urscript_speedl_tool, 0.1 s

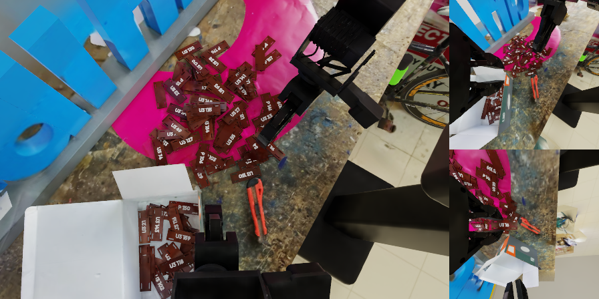R 97 608 156, -39 81 -43, -56 -59 -59, 27. L -16 522 -16, -7 92 39, -1 39 -92, 33. Camera 753, 1 98 21, 100 -1 0

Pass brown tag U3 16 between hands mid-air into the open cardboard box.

speedl(in_tool([-0.056, 0.163, -0.025, -0.78, 0.73, -0.84]), a=5) # right
rq_move(255) # right
speedl(in_tool([0.164, -0.225, 0.058, 0.46, 0.41, 0.50]), a=5) # left
rq_move(176) # left
